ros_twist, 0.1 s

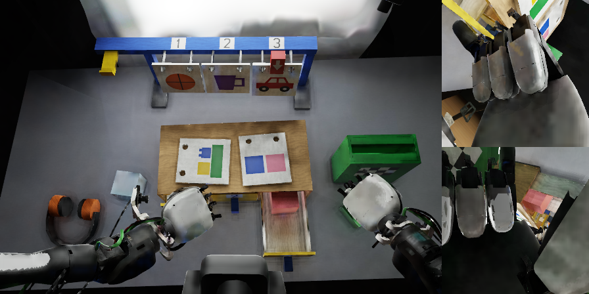R 284 -282 67, -4 8 -100, -88 -48 0, 81, tips 36 129 71, 40 21 79, 26 76 4, 40 74 -8, 53 73 -26. L 280 130 68, -16 -8 -98, 50 -86 -1, 31, tips 36 -102 71, 36 -45 73, 20 -73 12, 33 -72 -2, 47 -71 -16. Camera 145 -4 862, 35 6 -93, -1 -100 -7

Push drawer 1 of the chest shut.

right_twist: {linear: {x: 0.000, y: 0.000, z: 0.000}, angular: {x: 0.00, y: 0.00, z: 0.00}}
right_gripper: {position: 0.086}
right_thumb: {thumb_x: 0.000, thumb_y: 0.000, thumb_z: 0.000}
right_index: {index_x: 0.000, index_y: 0.000, index_z: 0.000}
right_middle: {middle_x: 0.000, middle_y: 0.000, middle_z: 0.000}
right_ring: {ring_x: 0.000, ring_y: 0.000, ring_z: 0.000}
right_little: {little_x: 0.000, little_y: 0.000, little_z: 0.000}
left_twist: {linear: {x: 0.022, y: 0.001, z: 0.000}, angular: {x: 0.00, y: 0.00, z: 0.00}}
left_gripper: {position: 0.028}
left_thumb: {thumb_x: 0.000, thumb_y: 0.000, thumb_z: 0.000}
left_index: {index_x: 0.000, index_y: 0.000, index_z: 0.000}
left_middle: {middle_x: 0.000, middle_y: 0.000, middle_z: 0.000}
left_ring: {ring_x: 0.000, ring_y: 0.000, ring_z: 0.000}
left_little: {little_x: 0.000, little_y: 0.000, little_z: 0.000}
